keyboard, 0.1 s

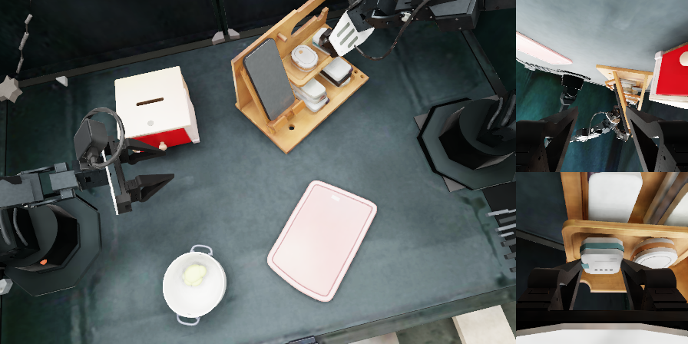R 127 565 495, -46 79 40, -66 0 -75, 42. L -200 544 199, 86 39 33, -43 22 87, 55. Camera 665, -4 95 32, 100 5 0

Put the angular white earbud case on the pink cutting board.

R> d9 r4 s12 x10
